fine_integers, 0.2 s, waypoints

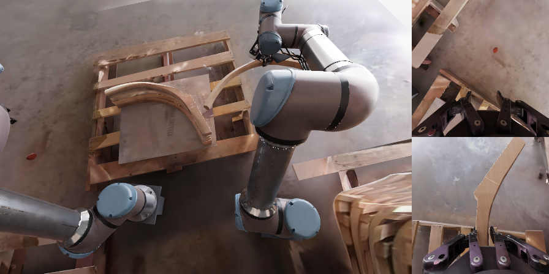R 715 -220 364, 13 -14 -98, -94 -32 -8, 36. L 292 881 425, 5 3 -100, 66 75 6, 67. Camera -15 -36 1079, 38 8 -92, 10 -99 -5
71474,-22012,36395,25054,-18137,2893,3592,29214,88080,42456,11035,28994,687,6658

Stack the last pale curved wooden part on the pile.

68835,-12001,37509,22059,-21462,2996,0,29227,88070,42456,11028,28997,691,6634
